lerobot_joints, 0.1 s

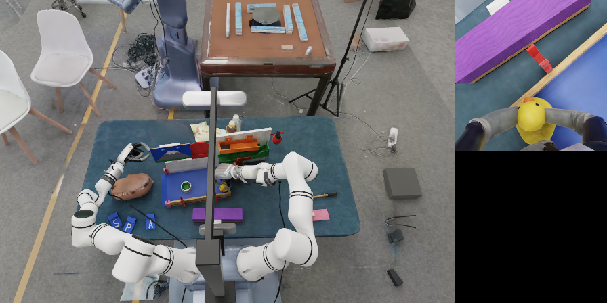R joints 80 -82 4 -76 -95 14 24, 381 -18 88, -40 4 -92, 54 82 -20, 18, tips 2 98 120, -12 116 149, -15 79 83, -30 81 74, -49 81 77. L joints -27 -83 -32 -38 130 53 -107, 497 318 236, 11 -99 2, 99 11 -1, 17, tips 3 95 118, 26 113 143, 27 71 84, 38 80 72, 51 86 60. Camera -151 -24 1290, 52 -2 -85, -4 -100 0
{"right_j1.pos": 79.5, "right_j2.pos": -82.1, "right_j3.pos": 3.6, "right_j4.pos": -76.1, "right_j5.pos": -95.3, "right_j6.pos": 13.6, "right_j7.pos": 23.7, "right_grip.pos": 17, "right_thumb_x.pos": 2.4, "right_thumb_y.pos": 97.9, "right_thumb_z.pos": 119.9, "right_index_x.pos": -12.5, "right_index_y.pos": 115.8, "right_index_z.pos": 149.0, "right_middle_x.pos": -14.5, "right_middle_y.pos": 78.8, "right_middle_z.pos": 83.1, "right_ring_x.pos": -30.3, "right_ring_y.pos": 81.0, "right_ring_z.pos": 74.0, "right_little_x.pos": -49.2, "right_little_y.pos": 80.9, "right_little_z.pos": 76.8, "left_j1.pos": -27.1, "left_j2.pos": -83.1, "left_j3.pos": -32.0, "left_j4.pos": -38.0, "left_j5.pos": 129.7, "left_j6.pos": 52.9, "left_j7.pos": -106.8, "left_grip.pos": 17, "left_thumb_x.pos": 2.7, "left_thumb_y.pos": 94.6, "left_thumb_z.pos": 117.6, "left_index_x.pos": 26.5, "left_index_y.pos": 113.3, "left_index_z.pos": 142.9, "left_middle_x.pos": 27.4, "left_middle_y.pos": 71.3, "left_middle_z.pos": 84.3, "left_ring_x.pos": 38.0, "left_ring_y.pos": 79.5, "left_ring_z.pos": 71.9, "left_little_x.pos": 51.2, "left_little_y.pos": 85.9, "left_little_z.pos": 59.6}

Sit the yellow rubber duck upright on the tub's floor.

{"right_j1.pos": 82.1, "right_j2.pos": -84.9, "right_j3.pos": 1.2, "right_j4.pos": -71.5, "right_j5.pos": -98.2, "right_j6.pos": 15.2, "right_j7.pos": 29.2, "right_grip.pos": 11, "right_thumb_x.pos": 2.4, "right_thumb_y.pos": 97.9, "right_thumb_z.pos": 120.0, "right_index_x.pos": -12.5, "right_index_y.pos": 115.8, "right_index_z.pos": 148.9, "right_middle_x.pos": -14.5, "right_middle_y.pos": 78.8, "right_middle_z.pos": 83.1, "right_ring_x.pos": -30.3, "right_ring_y.pos": 80.9, "right_ring_z.pos": 74.1, "right_little_x.pos": -49.3, "right_little_y.pos": 80.9, "right_little_z.pos": 76.9, "left_j1.pos": -27.1, "left_j2.pos": -83.1, "left_j3.pos": -32.0, "left_j4.pos": -38.0, "left_j5.pos": 129.7, "left_j6.pos": 52.9, "left_j7.pos": -106.8, "left_grip.pos": 23, "left_thumb_x.pos": 2.7, "left_thumb_y.pos": 94.6, "left_thumb_z.pos": 117.5, "left_index_x.pos": 26.4, "left_index_y.pos": 112.9, "left_index_z.pos": 142.8, "left_middle_x.pos": 27.3, "left_middle_y.pos": 71.3, "left_middle_z.pos": 84.2, "left_ring_x.pos": 38.0, "left_ring_y.pos": 79.5, "left_ring_z.pos": 72.0, "left_little_x.pos": 51.2, "left_little_y.pos": 85.9, "left_little_z.pos": 59.6}
